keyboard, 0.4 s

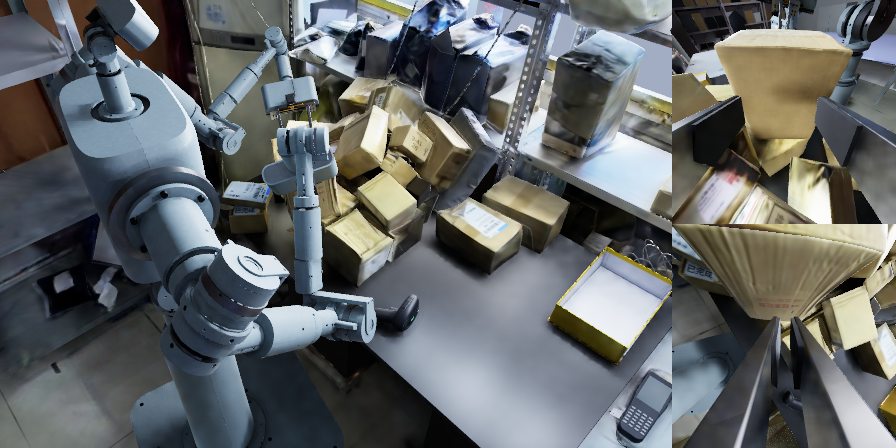R -59 812 992, 13 83 54, 95 -27 18, 9. L -107 822 1257, 21 37 -90, -98 12 -18, 72. Camera 1089, 0 68 73, 100 0 0

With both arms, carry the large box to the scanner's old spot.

R> a2 w11 x2 L> d2 s9 x1
